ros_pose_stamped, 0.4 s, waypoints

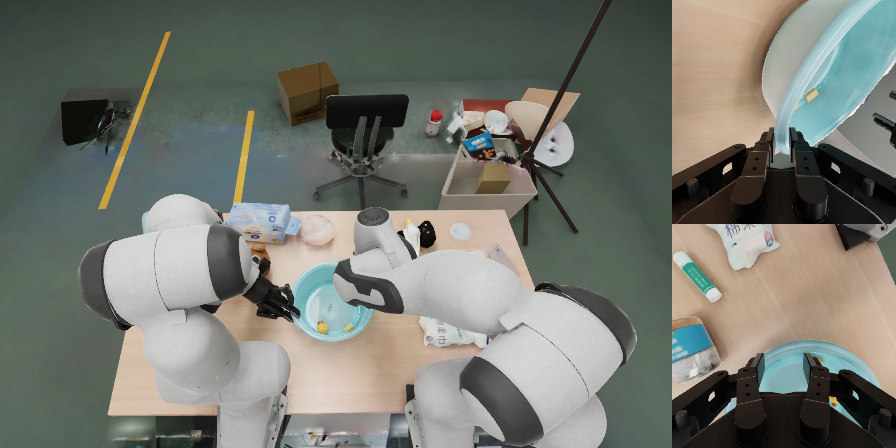R 260 -61 138, -15 -9 -98, -90 44 10, 42. L 214 162 93, -30 -72 -62, 38 -69 62, 15. Camera -163 33 1147, 55 2 -84, 5 -100 1
right_pose: {position: {x: 0.2602, y: -0.0614, z: 0.1378}, orientation: {x: 0.531, y: -0.843, z: -0.003, w: 0.087}}
right_gripper: {position: 0.0423}
left_pose: {position: {x: 0.2140, y: 0.1618, z: 0.0933}, orientation: {x: 0.892, y: 0.121, z: -0.220, w: 0.376}}
left_gripper: {position: 0.0148}

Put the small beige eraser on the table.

right_pose: {position: {x: 0.2261, y: 0.0109, z: 0.1246}, orientation: {x: 0.414, y: -0.907, z: 0.031, w: 0.073}}
right_gripper: {position: 0.0417}
left_gripper: {position: 0.0001}
